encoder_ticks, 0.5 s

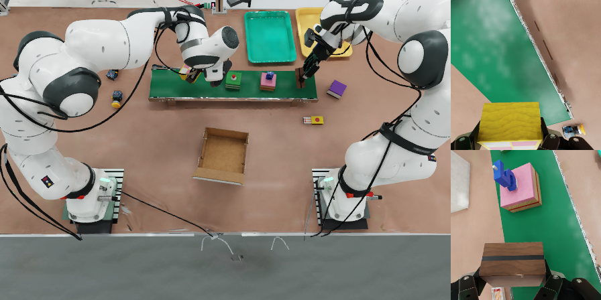R joints -5 14 12 -125 28 118 -83, 455 -367 147, -33 45 -83, 87 -20 -45, 67. L joints -48 26 -6 -99 32 109 48, 448 110 187, 25 43 -87, -88 47 -2, 67. Camera -224 -12 1124, 33 -2 -95, -1 -100 1
1987,2205,2182,625,2369,3391,1099,67,1502,2344,1979,916,2416,3292,2599,67

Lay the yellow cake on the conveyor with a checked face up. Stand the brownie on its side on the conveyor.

1955,2161,2200,553,2482,3448,875,52,1384,2579,2010,1156,2505,3135,2546,52
